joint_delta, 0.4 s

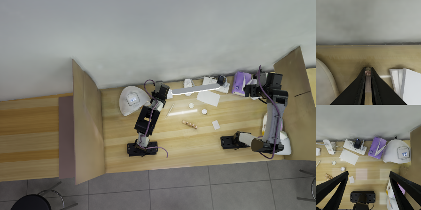R joints -12 75 90 -79 -5 -11, 276 -350 305, 44 0 -90, 1 -100 0, 90. L joints -26 108 48 3 -17 -23, 383 177 18, 59 4 -81, 4 -100 -1, 10. Camera -39 212 1423, 22 -2 -97, -7 -100 0

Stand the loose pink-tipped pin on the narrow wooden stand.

L489391472445569600494
